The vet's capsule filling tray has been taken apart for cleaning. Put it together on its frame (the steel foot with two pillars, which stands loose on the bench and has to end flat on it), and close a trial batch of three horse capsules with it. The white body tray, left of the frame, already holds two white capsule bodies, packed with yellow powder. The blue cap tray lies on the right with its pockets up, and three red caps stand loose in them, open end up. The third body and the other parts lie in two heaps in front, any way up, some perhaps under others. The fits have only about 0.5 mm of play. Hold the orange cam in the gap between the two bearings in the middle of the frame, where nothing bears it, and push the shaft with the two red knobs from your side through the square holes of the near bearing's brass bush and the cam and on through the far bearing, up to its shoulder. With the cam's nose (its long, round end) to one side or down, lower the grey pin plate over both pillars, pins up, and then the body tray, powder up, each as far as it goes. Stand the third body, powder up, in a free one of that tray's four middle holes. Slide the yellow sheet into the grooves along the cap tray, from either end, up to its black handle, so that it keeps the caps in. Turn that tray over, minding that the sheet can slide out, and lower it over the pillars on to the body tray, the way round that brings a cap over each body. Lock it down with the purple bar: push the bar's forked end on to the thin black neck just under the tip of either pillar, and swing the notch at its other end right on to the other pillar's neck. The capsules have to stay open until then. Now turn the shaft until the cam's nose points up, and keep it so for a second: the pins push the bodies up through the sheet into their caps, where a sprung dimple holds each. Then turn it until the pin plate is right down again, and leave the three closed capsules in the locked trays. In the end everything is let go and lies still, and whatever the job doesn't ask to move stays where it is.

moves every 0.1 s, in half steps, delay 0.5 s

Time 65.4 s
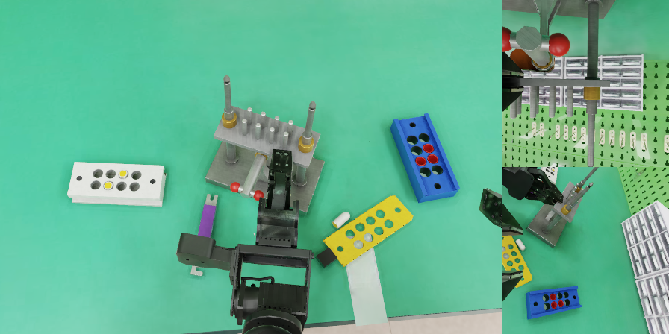C562 R575650318457561566590537524036e650579222 L516679350509501600499400501009e456653242

R510622531523508485513
R508638529523508485521 L499500484
R506638528523508485515 L496500468
R506638528523508483521 L508492440501502512500
R506636530523508483514 L517482425504502524500
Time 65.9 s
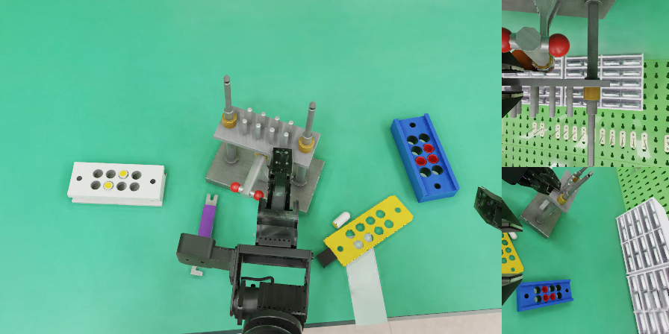C562 R578659324463555575593527526047e649587225 L516680350509500600500400501022e456653241

R500616536519508489515 L537468424512506537500
R495596542515506491509 L544458435515508549500
R489558541506502496505 L514460471517522551500
R486532535 L484470501515534547500
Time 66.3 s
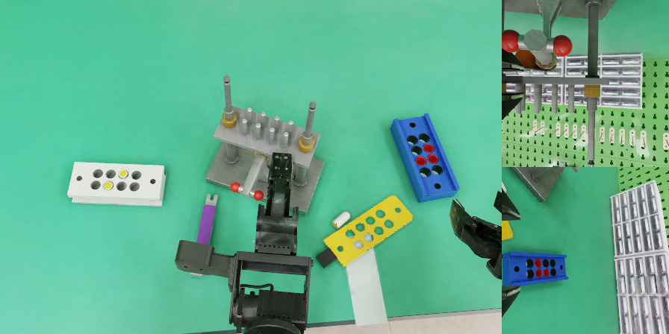C562 R581683332474542587597510524070e642609233 L515678344509500600503400499022e455653241

R492506526e484518503 L425486539509540543500e348434522
R497498510e492510496 L408494558506546534500e337418504
L379496572504542532500
R498504496 L383490573504544532500
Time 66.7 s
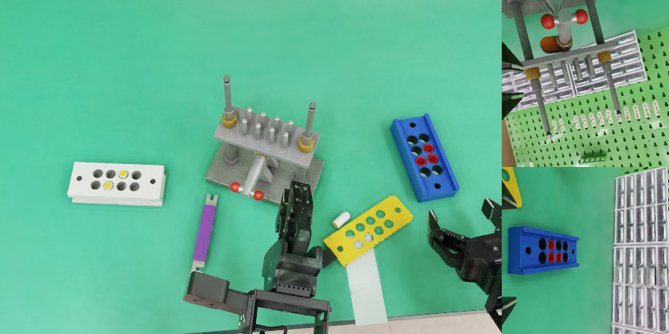C562 R582703340480535592598500521085e632627237 L522671331518495598532406489022e447649244

L387486573504546532500
L383490577506544532500
L385492577506542534505
L389496573504542534505
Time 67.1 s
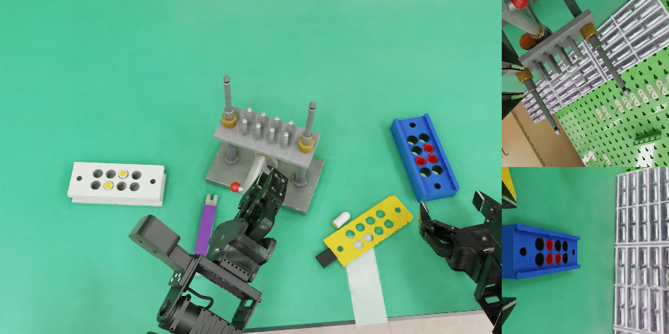C562 R581703343481534592598501520085e629631238 L505672340554502584550419469022e421632249

L402496560506542538511
L415502549505540540509e540468557
L432506534505538542512e547474555
L438506528505534542508
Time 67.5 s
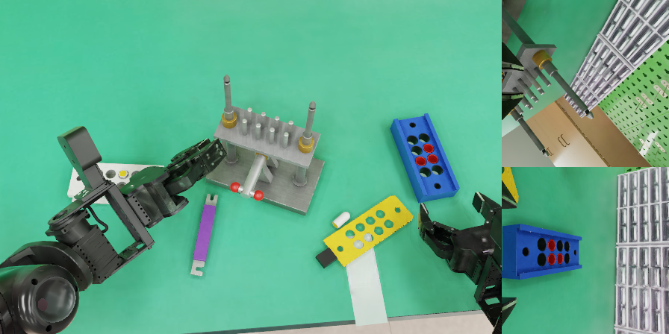C562 R581703343480534592598501521085e629631238 L487672351576513563552430451023e411617254

L449510515505534542510
L451514511505534544507
L458516501505534546509
L462516500507534547506
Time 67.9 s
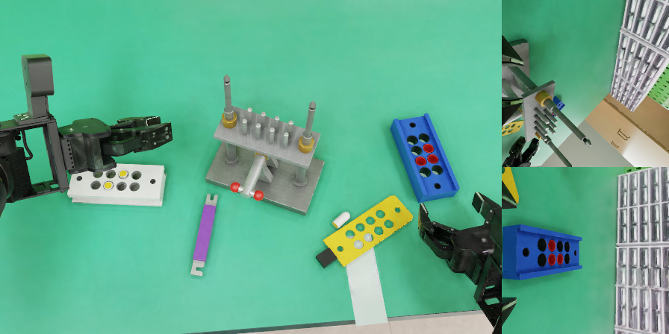C562 R581703343480534592598501521085e629631238 L469674358586535537551446433035e416609264

L464516494507534547509
L467518490507534547506
L471516488507534547512
L473516486507534547510
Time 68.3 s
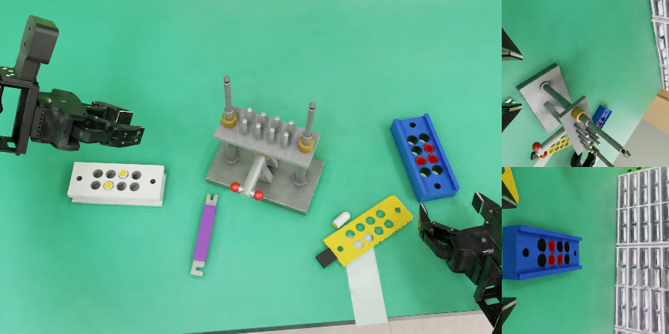C562 R581703343480534592598501521085e629631238 L460678359577561517546465419046e425605273

L475516484507534545515
L473516484507536545510
L473516484507536547514
L473516484507534547510e500472504
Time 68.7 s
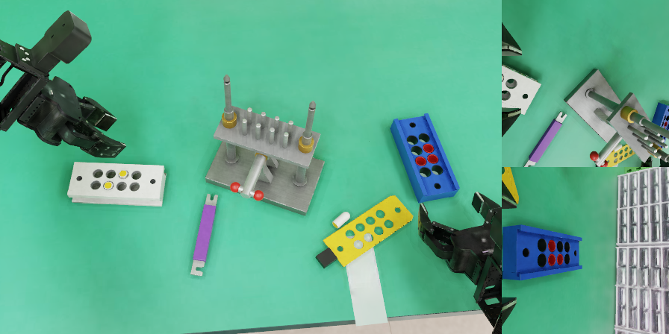C562 R581703343480534592598501521085e629631238 L452683356554584504533483407056e429599276

L477528487505530540512e506490502
L487540489504524530508
L493544492501512516505
L501544492
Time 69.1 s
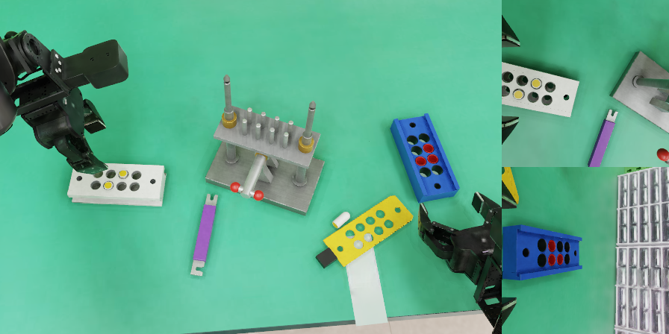C562 R581703343480534592598501521085e629631238 L445687353523597499512496401072e429593278

L498526498
L500512498
hold
hold
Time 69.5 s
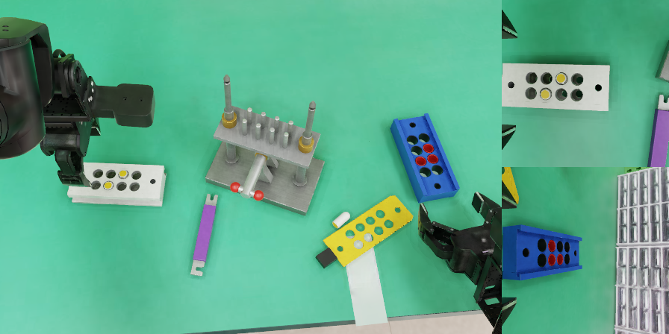C562 R581703343480534592598501521085e629631238 L442693351501600500496500400084e431592279

hold
L504520500
L504540500
L504550496
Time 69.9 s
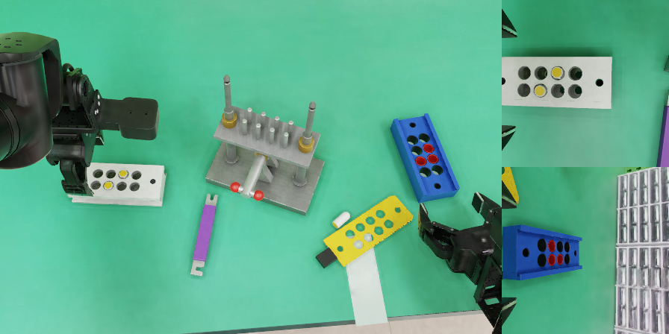C562 R581703343480534592598501521085e629631238 L441697351500600500496500400084e433596279

L502546498
L502536498
L500528498
L500514498500500500460
L500506498500500502460
L500500500500502502460
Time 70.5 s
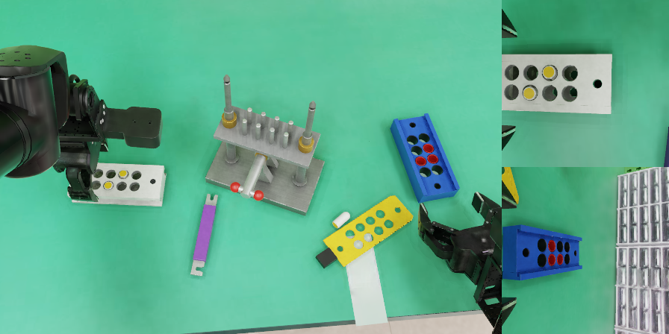C562 R581703343480534592598501521085e629631238 L442704351501600500496500400084e436601279

L500500500500502500460
L500500500500500500460
L498500500500500500460
L500486500
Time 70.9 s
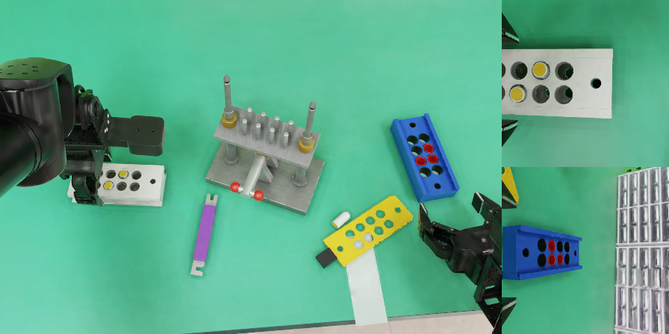C562 R581703343480534592598501521085e629631238 L442708351500600500496500400060e438605279

L500472500
L498448504
L498434506
L500454506
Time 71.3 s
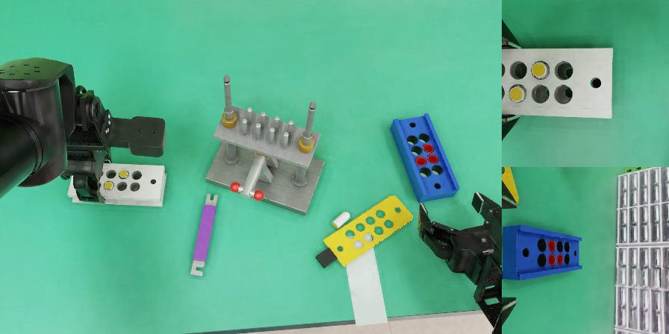C562 R581703343480534592598501521085e629631238 L442708351500600500496500400061e438604279

L502480506
hold
hold
L512478493
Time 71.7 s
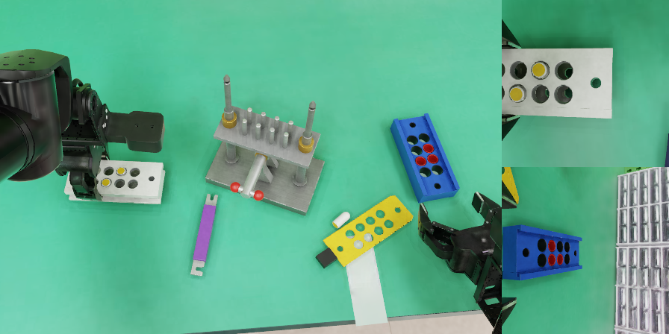C562 R581703343480534592598501521085e629631238 L442700350500600499495499400061e435599279

L523460485500502500490
L541432485500506500490
L549416483500508500490
L559408484502510498490
L557410482502508498490
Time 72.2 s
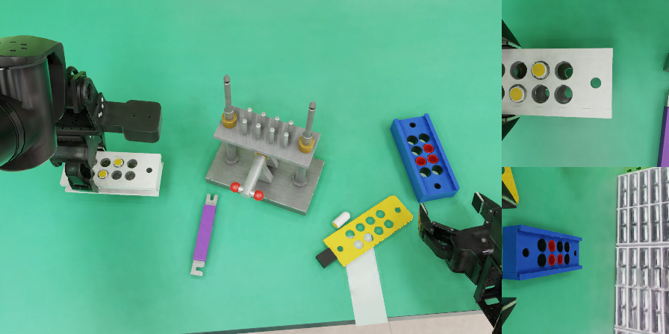C562 R581703343480534592598501521085e629631238 L442697350500600499496499400061e432593279

L559412486502508500490
L565412492502510500490
L570414498502512498490e510460499
L572416503502512498490e516466501
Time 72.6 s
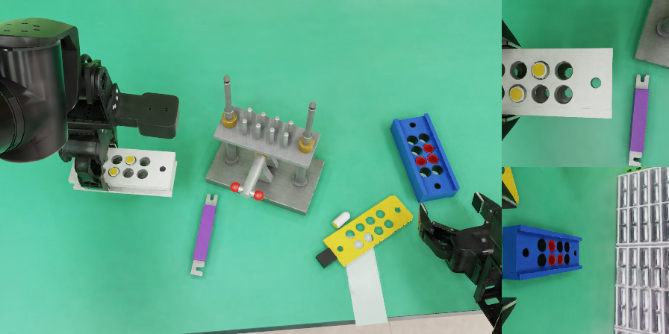C562 R581703343480534592598501521085e629631238 L452683346500600499491499400061e429582278

L576422509502510498490
L579424513502512500490
L581428521502512500490
L580430529502512498490
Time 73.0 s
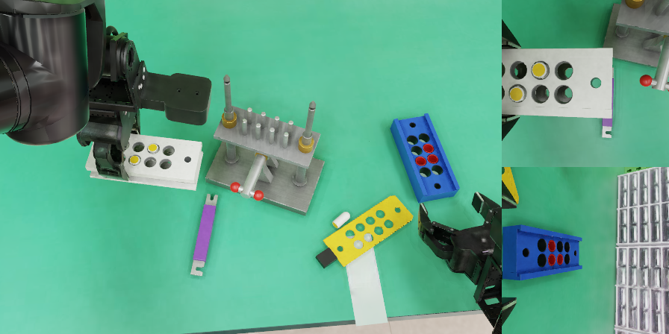C562 R581703343480534592598501521085e629631238 L464667343500600498485498401061e430571277

L582440541502512498490
L581450549502512500490
L581464557502512500490e583534525
L580474561502510498490e593552524
